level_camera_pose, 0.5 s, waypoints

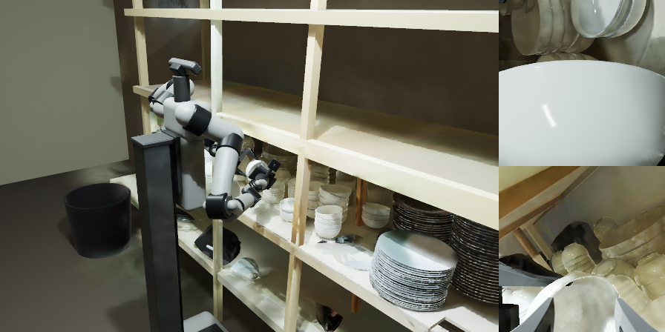R 68 661 1789, 15 -20 97, 83 56 -1, 34. L 17 696 1874, 82 53 -20, -56 82 -10, 86. Camera 906, 0 34 94, 100 0 0
R517665697515480597583556499034 L504674719582553480444582490086

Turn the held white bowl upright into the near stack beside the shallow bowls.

R514659697518463591575565512036 L509669712589535471457585469046
